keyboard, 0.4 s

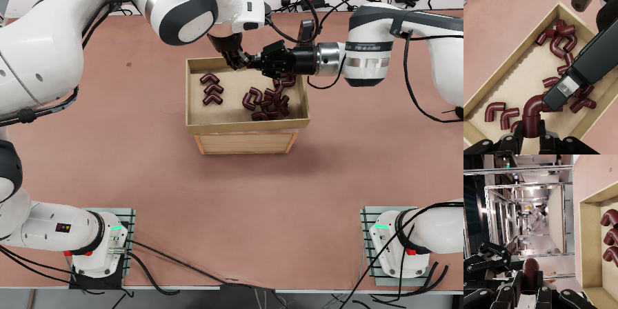R 38 646 484, -100 3 1, 3 100 -7, 22. L -11 639 476, 11 99 12, 71 1 -70, 22. Camera 1047, -2 95 32, 100 2 0

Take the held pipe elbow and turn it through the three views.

R> a1 w1 x21 L> z18
